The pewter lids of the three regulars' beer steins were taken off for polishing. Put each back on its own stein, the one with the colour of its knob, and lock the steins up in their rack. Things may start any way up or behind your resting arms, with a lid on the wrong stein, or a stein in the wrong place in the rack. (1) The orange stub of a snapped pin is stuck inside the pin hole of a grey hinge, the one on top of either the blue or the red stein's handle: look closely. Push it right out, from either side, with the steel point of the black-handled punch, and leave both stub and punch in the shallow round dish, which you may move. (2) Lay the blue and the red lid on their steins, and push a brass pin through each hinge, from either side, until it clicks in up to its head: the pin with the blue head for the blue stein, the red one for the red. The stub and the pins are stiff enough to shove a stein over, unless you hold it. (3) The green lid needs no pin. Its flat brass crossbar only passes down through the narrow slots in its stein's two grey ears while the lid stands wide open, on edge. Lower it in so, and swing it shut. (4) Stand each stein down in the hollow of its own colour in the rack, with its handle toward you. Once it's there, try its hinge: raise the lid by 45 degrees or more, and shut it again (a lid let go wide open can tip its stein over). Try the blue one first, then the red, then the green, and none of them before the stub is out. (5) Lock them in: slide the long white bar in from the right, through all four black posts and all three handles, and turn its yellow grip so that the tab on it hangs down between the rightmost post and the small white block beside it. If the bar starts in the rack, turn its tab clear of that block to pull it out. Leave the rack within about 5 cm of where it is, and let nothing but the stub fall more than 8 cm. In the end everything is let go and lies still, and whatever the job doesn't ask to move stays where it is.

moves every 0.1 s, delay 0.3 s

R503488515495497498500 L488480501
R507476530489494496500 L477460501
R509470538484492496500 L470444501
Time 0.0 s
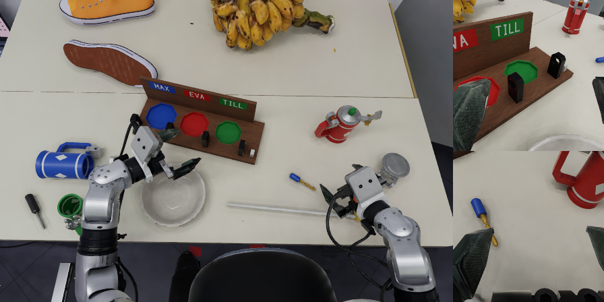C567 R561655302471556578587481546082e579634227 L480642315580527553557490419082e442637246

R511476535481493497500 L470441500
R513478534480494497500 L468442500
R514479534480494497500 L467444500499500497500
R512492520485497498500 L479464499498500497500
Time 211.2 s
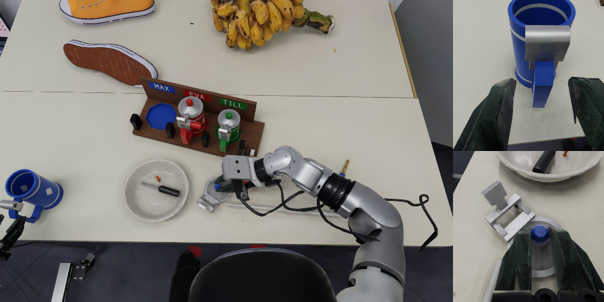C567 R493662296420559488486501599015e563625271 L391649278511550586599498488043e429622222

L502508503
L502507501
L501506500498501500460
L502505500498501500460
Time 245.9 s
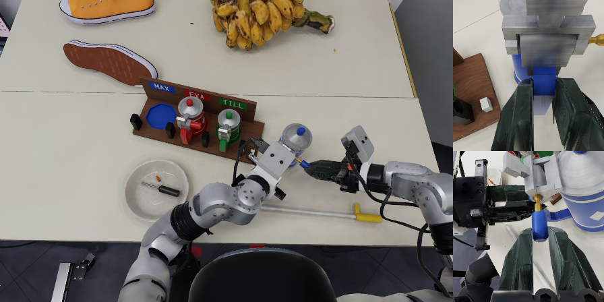C567 R540640300420551532558552563012e588613244 L530648308552555565577503436014e470638264

R497498504 L501499499
R495498506 L502499498
R495498505 L503499498
R494498505 L505499496
R492498506 L506499495
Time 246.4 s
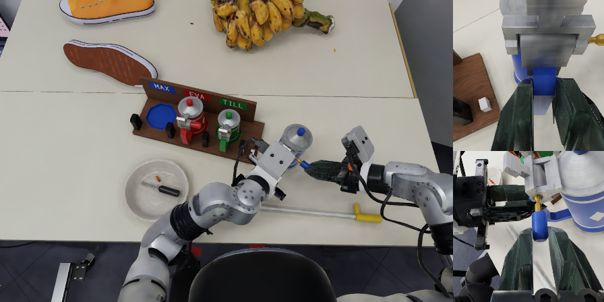C567 R540639301420551532558552563012e587613245 L529648309551554566577504437014e470638264

R493498506 L507499494
R492497506 L510499492499503499490
R491496507 L512499490499503498490
R491495506 L512499489499504498490
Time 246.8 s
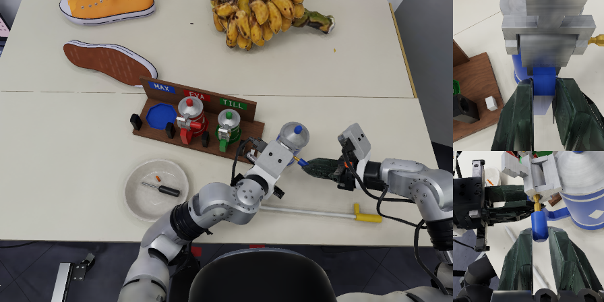C567 R539640302421552532559551562013e587613246 L528649310549555568579505439014e470638264

R500500500500500500490 L500500500500500500490
R500500500 L500500500
hold
R499499502
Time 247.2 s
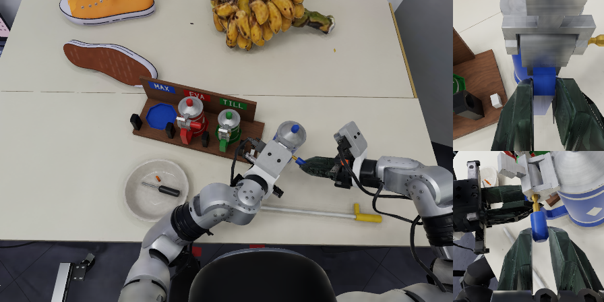C567 R538641303422554532560551561013e586614248 L527649310546555570580507441014e470638263

R499499502
R503499498 L502500498
R508500494 L503500497
R512499490 L504500497
R513499490 L501500499
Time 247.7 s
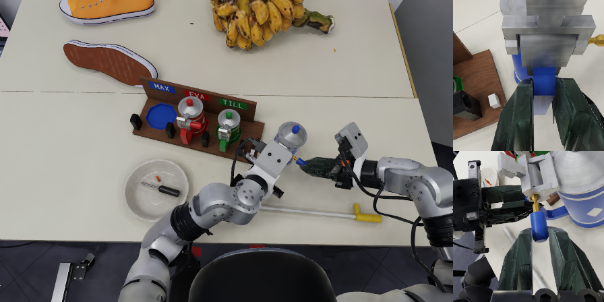C567 R538641302421553532560552561013e587613246 L528649310548555569580506440014e470638263

R512499490 L498500501501496501490
R511500492 L495501504501495502490
R510501493 L493501505501495502490
R507501497 L493502505501496502490
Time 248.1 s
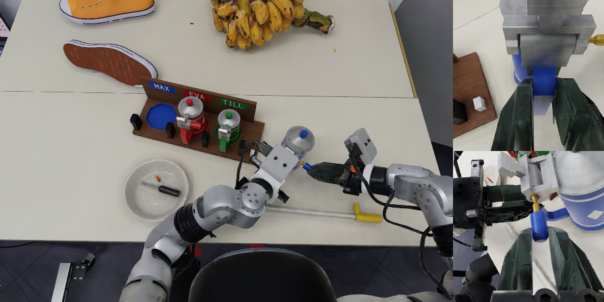C567 R542641299420551532559553562013e588612243 L532649307552555566577504437014e472639263

R507501497500500497490 L494502504501497502490
R508501497500501497490 L495502503501497502490
R509501496 L496502502501497502490
R508500496 L497502502500497502490
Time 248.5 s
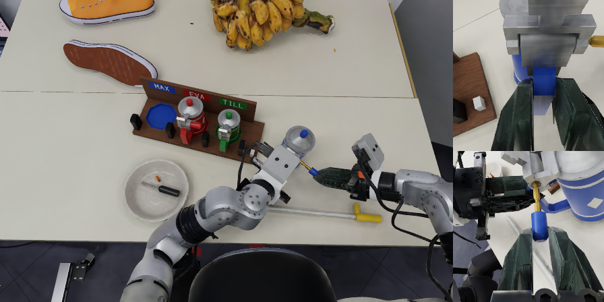C567 R544641297420551531558553562012e589610240 L531649307550554567578504438014e472639263

R505500497 L496502502
R502498499 L496503502
R500497500 L495503503
L495503503
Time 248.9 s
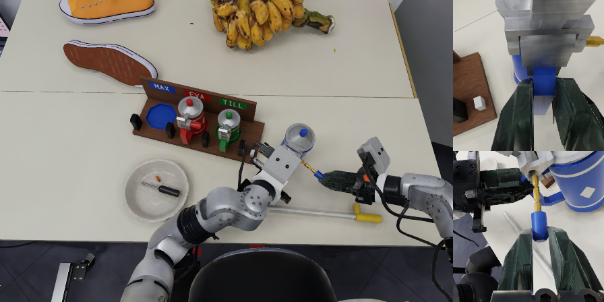C567 R547642296421553532560552560012e589609238 L532648307549554568579505439014e473639263

L495503503
L496502503
L497502502
L498501501
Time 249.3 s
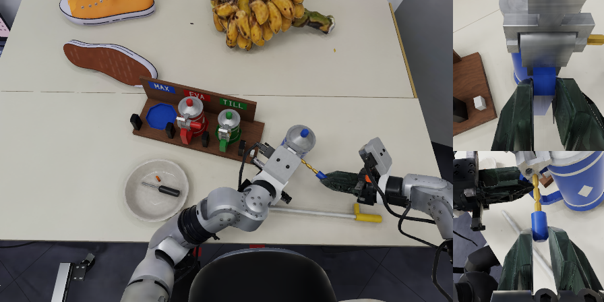C567 R548641295422553533560552561012e589609238 L531649307548555568579506440014e473639263

hold
hold
hold
hold
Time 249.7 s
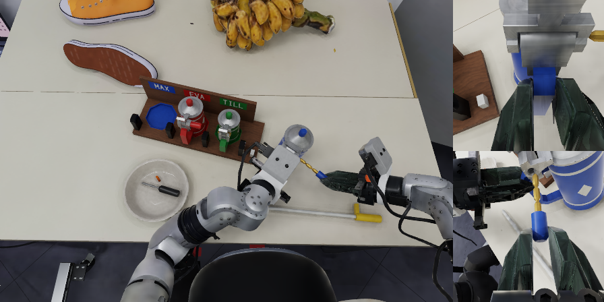C567 R548641295422553533560551561012e589609238 L531649307547555569580506440014e473639263

R501500500501494501490
R502501500502488501490
R505503501501491500490
R504506499499497500490
R502505498
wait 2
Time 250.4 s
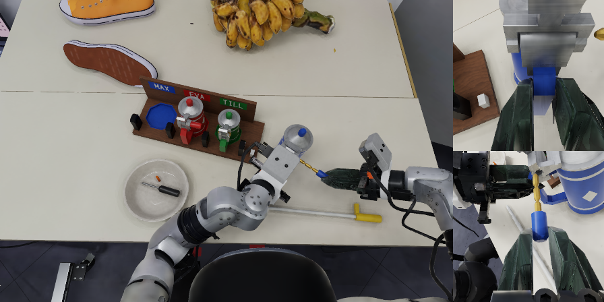C567 R548641295418552525553550569012e589609241 L530649307547555569580506440014e473639263

hold
hold
hold
hold
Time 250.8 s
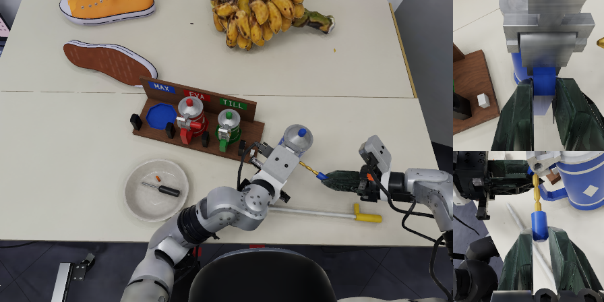C567 R548641295418552525553550568012e589609240 L530649307547555569580506440014e473639263

R498499503500499500490
R497499505
R498501502
R500504499
R498503500
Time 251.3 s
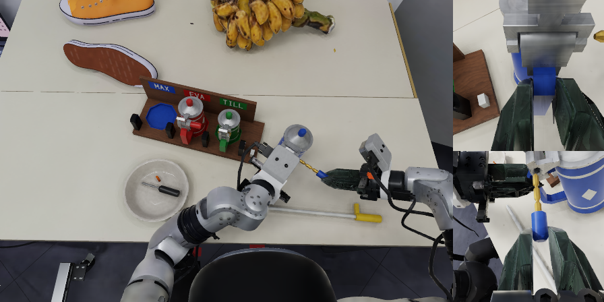C567 R547640297417550525552550570012e589610241 L530649307547555569580506440014e473639263

R495502502
R495501503
R495501503
R494501504
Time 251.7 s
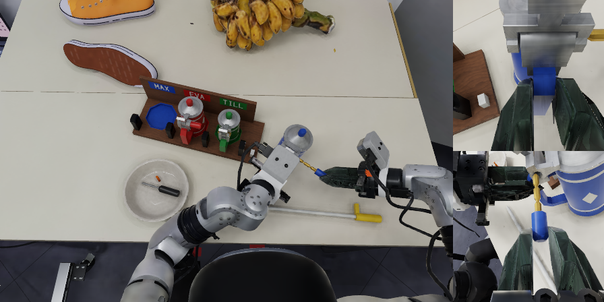C567 R547641297418551525552550569012e588610243 L530649307547555569580506440014e473639263

R494501504
R494501504
R494500505
R494500505
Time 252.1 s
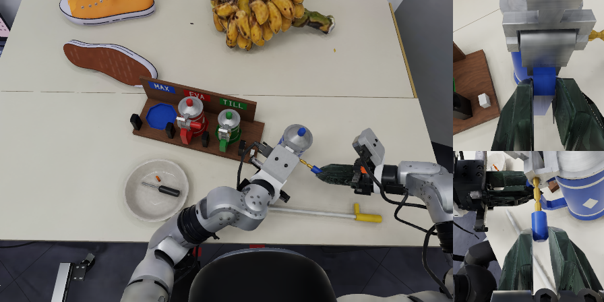C567 R545641298418551525552550569012e588611244 L530649308547555569580506441014e473639263

R495500505
R494499505 L502500499
R494499505 L502500499
R494499505 L502500499
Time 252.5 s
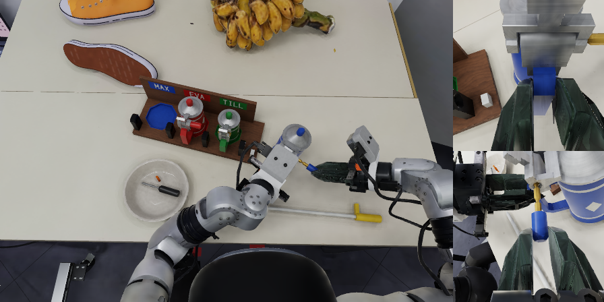C567 R543641300418552524552551569012e587612246 L530649308546555570581507441014e473639263

R493499506 L502500498
R494499506 L502500499
R494500505 L502501499
R494499506 L504501497
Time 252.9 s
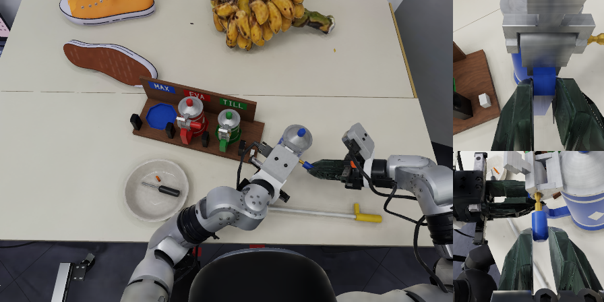C567 R541640301418552524552551569012e586613248 L530649308547555569580506441014e473639263

R493499506 L505500496
R493498507 L506500494
R500500500500500500490 L500500500500500500490
R500500500 L500500500
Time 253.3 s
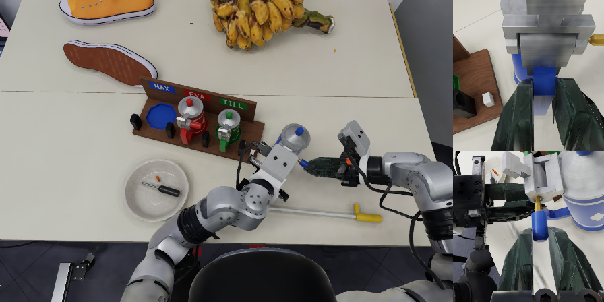C567 R540641302418552523552552568012e586614249 L529649309544555571582508443014e473639263

hold
R499499502
R499499502
R497498502 L501499499
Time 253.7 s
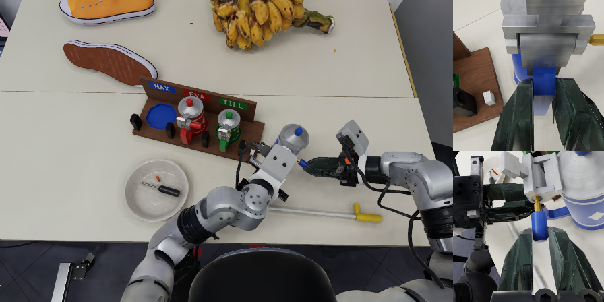C567 R540641302418553523552552567012e586614250 L529650308544556570582507443014e473639263

R496497503 L503499497500501500490
R495496504502500501490 L505499496500502499490
R494496504 L507500494499503499490
R493495504503499502490 L509500492499504499490
R492494504503499502490 L511499491498505498490
R491493505503499502490 L513499489498506498490
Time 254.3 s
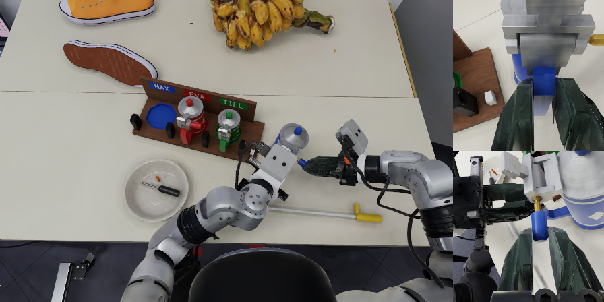C567 R539641302418553523553552567012e585614250 L529650309543555571582508444014e473639262

R490492505503498503490 L515499487498507498490
R490492505504498503490 L516499485497508497490
R489491505504498504490 L518499484497509497490
R490491505505498503490 L519499483497509496490
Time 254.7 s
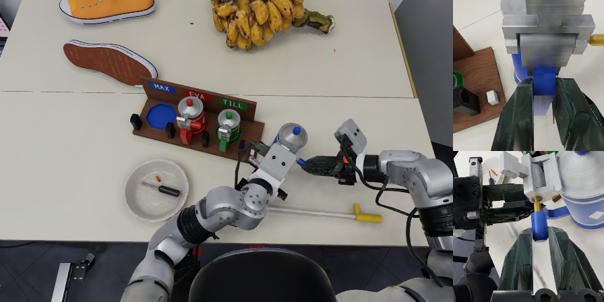C567 R539641303419553523553552567012e585614251 L528649309542555572583508445014e473639262

R490491505505498503490 L519499483497509496490
R491491504505498503490 L519499483497509496490
R491491504505498503490 L519499483497509497490
R490490504505498503490 L519499483497509497490
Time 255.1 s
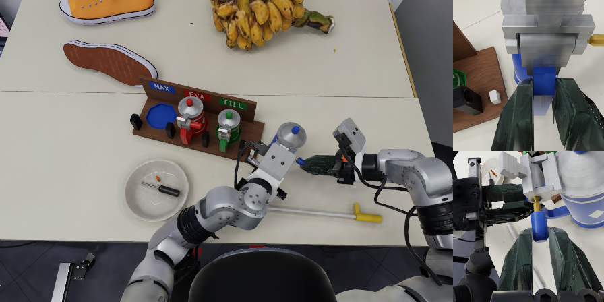C567 R538641303419553523553552567013e585614251 L528650309542555572583508445014e473639262

R490490504505498503490 L519499483497509497490
R490490504505498504490 L519499483497509497490
R490490504505498504490 L520499483497509496490
R491490504505498504490 L520499483497509496490
R491490504505497504490 L520499483497510496490
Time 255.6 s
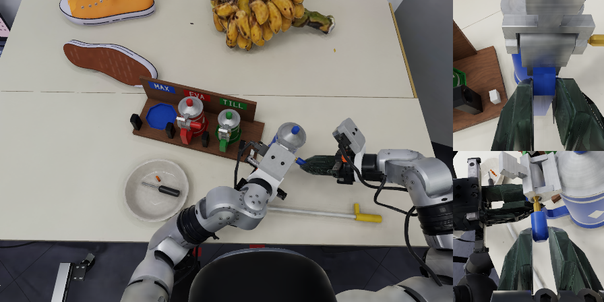C567 R538642303419553523553552567013e585615251 L528650309542555572583508445014e473639262

R491491505506496505490 L520499483497510497490
R491491505506495505490 L520499483497510497490
R491491506506494505490 L519499484497509497490
R492493505505496503490 L510499490498505498490
R490493506505497503490 L510499491498505498490
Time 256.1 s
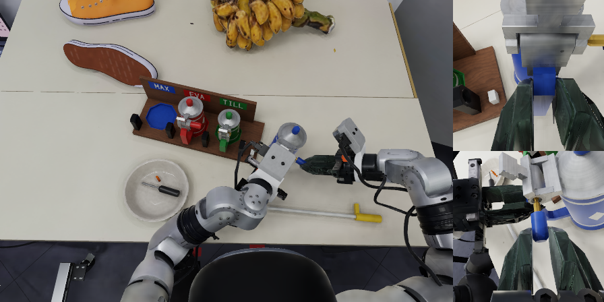C567 R537641304417551522551552568013e585615252 L530650307546555570581506442014e473639262

R489492507504498502490 L510499490498506498490
R488492507504498502490 L511500490498506498490
R488492507504498502490 L512500488498506498490
R488492507505498503490 L513499488497507498490
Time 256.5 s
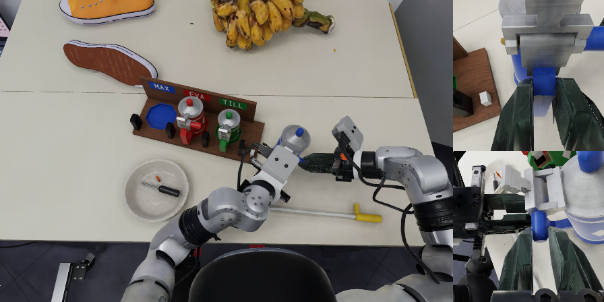C567 R537641304416550521549552570012e584615253 L530649308544555571582507443014e473639262

R489491507505498503490 L514499487497507497490
R490491506505498503490 L515499486497508497490
R490491505505498502490 L516499486497508497490
R491491505505498502490 L516499486497508497490
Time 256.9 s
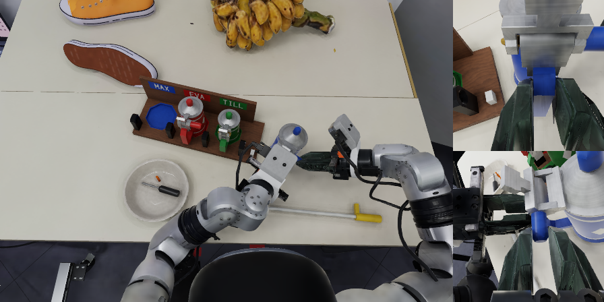C567 R536641305416551520549553569012e583616254 L528650309543555571583508444014e473639262

R491491505505498502490 L517499486497508497490
R491491505505498503490 L516499486497508497490
R491491505505498503490 L516499486497508497490
R491491505505498503490 L517499486497508497490
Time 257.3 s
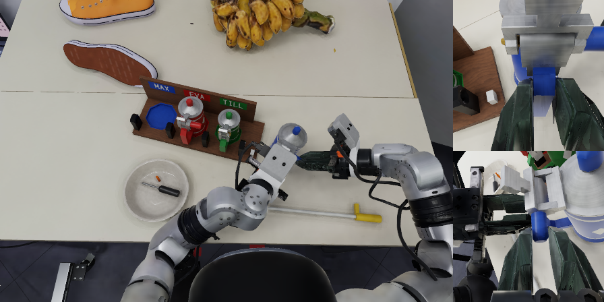C567 R536641305416551520549553569012e583616254 L528650309543555571583508444014e473639262

R494495503503499501490 L508499493499504498490
R497498502501500500490 L502499498500501500490
R498498501 L500499500501500500490
R498498501501500500526
R498498501501500500526 L501499499
R497497500501499500519
R498498500 L494500505501496501490
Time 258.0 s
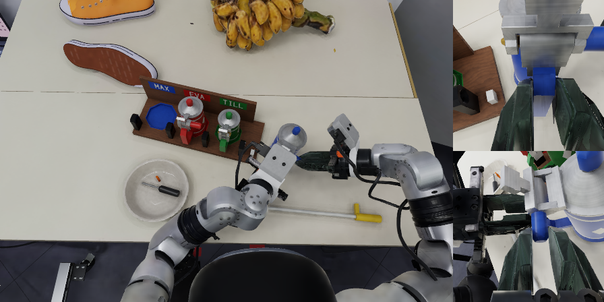C567 R536642305417551521550553569018e583616254 L529650308544556571582508443014e473639262

R498498500 L494500505501497501490
R498498500 L494500505501497501490
R498498500 L495500504
R504496498 L496499503
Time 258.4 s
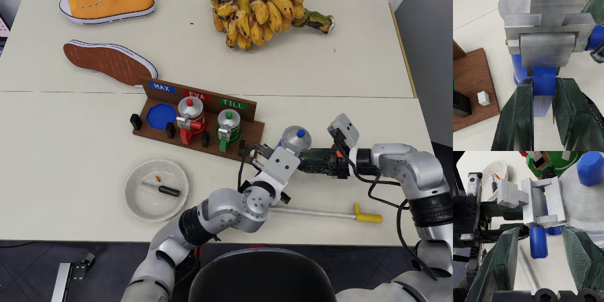C567 R536641305416551521549553569037e583616254 L530650307545555570581507442014e473639262

R508494497 L497499503
R510494496 L498500502
R510496497
R510496498
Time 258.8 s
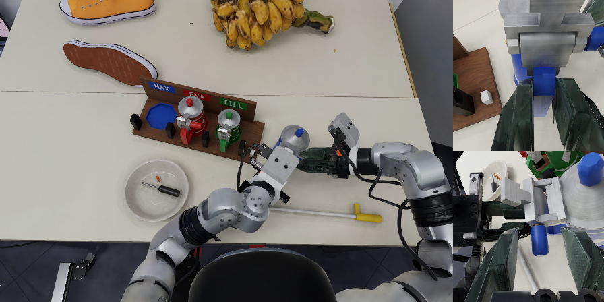C567 R536640305417551521549552570037e584615254 L529649308544555571582508443014e473639262

R510497499
R510497499
R510498498
R509499499
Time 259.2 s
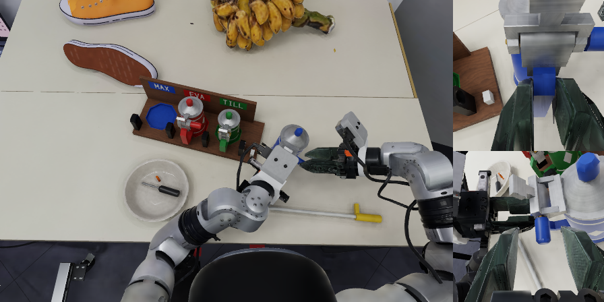C567 R539638304416550520548552571037e585613253 L529649308544555571582508443014e473639262

R506501500
R504501500
R503501500
R503501500
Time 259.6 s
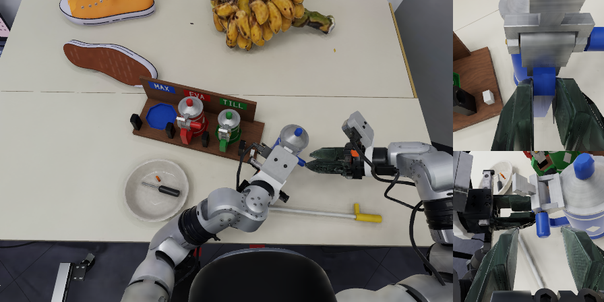C567 R540637304416550520548552571037e585612252 L529649308544555571582508443014e473639262

R504502501
R503502500
R502501500
hold
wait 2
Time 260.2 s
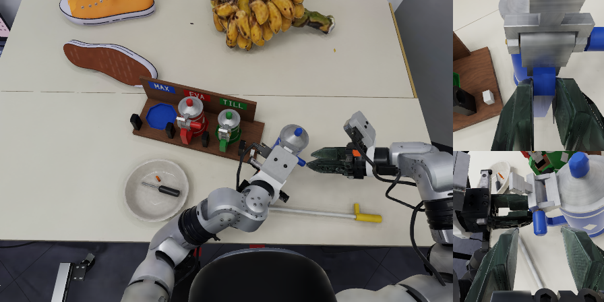C567 R541637304416550521549552570037e585612252 L529650308544555571582508443014e473639262

R502501498
R504503496
R505504495
R503503495
R503502495
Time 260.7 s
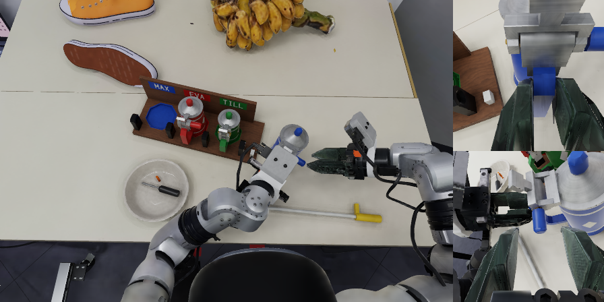C567 R542638303416551521549553569037e585612251 L529650308544555571582508443014e473639262

R503502495
R503503495
R503503495
R502501497501499500463
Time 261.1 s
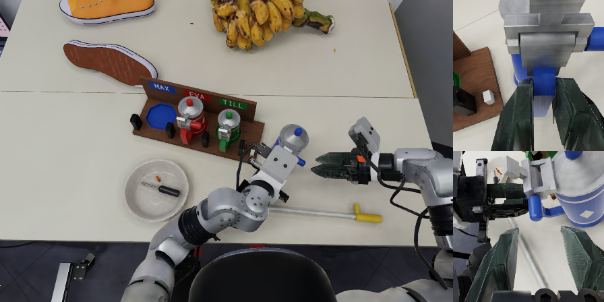C567 R544639302417551521550553569037e586612249 L529650308544555571582508443014e473639262

R500499499501500500463
R499499500501500500478
hold
hold
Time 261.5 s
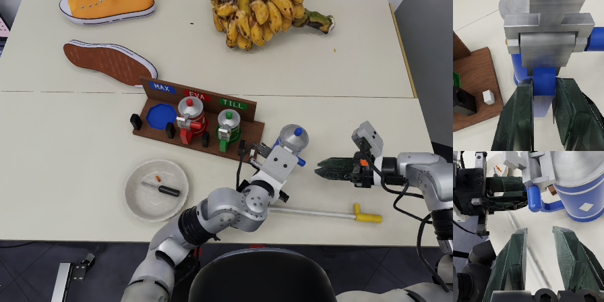C567 R545640301416551521549553569002e587611248 L529650308544555571582508443014e473639262

hold
hold
R497501500
R494502502
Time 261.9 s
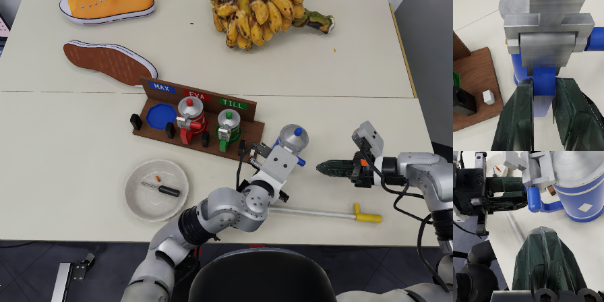C567 R545640301417551521550552569000e587611248 L529650308544555571582508443014e473639262

R493502502
R492503502
R491504501
R491503501
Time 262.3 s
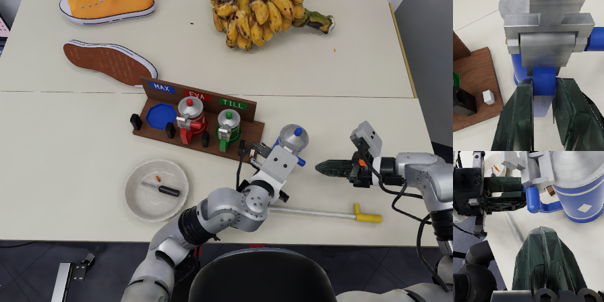C567 R545640301417551522550551570000e587612248 L529650308544555571582508443014e473639262

R494501501
R496500500
R495500501
R493500503
